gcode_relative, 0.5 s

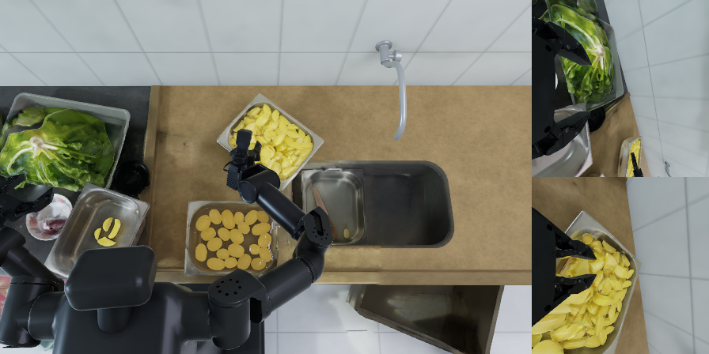R 568 -244 275, 68 -15 -72, -21 -98 0, 37. L 385 435 419, 76 -32 -57, -41 -91 -4, 103. Camera 89 -307 1548, 26 0 -96, 0 -100 0

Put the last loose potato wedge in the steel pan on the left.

T1 G91 G1 X0.8 Y0.4 Z30.4 A0.0 B0.0 C0.0 S32.8
